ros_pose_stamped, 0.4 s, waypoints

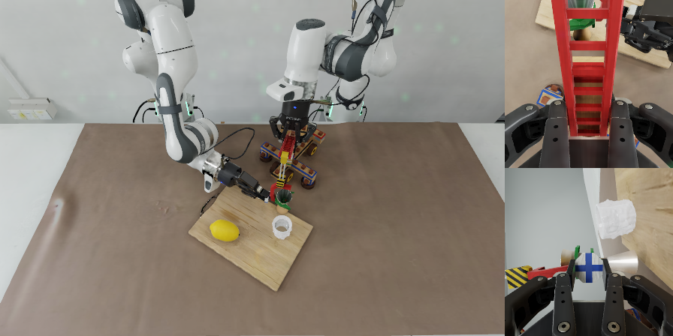R 571 1 101, 56 83 -6, -19 5 -98, 36. L 472 71 219, 31 -7 -95, -25 -97 -1, 32. Camera 1043 -50 897, -59 1 -81, 1 100 1
right_pose: {position: {x: 0.5709, y: 0.0013, z: 0.1007}, orientation: {x: -0.674, y: 0.276, z: -0.137, w: 0.671}}
right_gripper: {position: 0.0359}
left_pose: {position: {x: 0.4718, y: 0.0706, z: 0.2190}, orientation: {x: 0.978, y: -0.128, z: 0.163, w: 0.015}}
left_gripper: {position: 0.0322}

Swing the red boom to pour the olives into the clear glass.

right_pose: {position: {x: 0.5693, y: 0.0008, z: 0.1027}, orientation: {x: -0.673, y: 0.282, z: -0.131, w: 0.671}}
right_gripper: {position: 0.0000}
left_pose: {position: {x: 0.4717, y: 0.0706, z: 0.2190}, orientation: {x: 0.978, y: -0.127, z: 0.165, w: 0.013}}
left_gripper: {position: 0.0003}
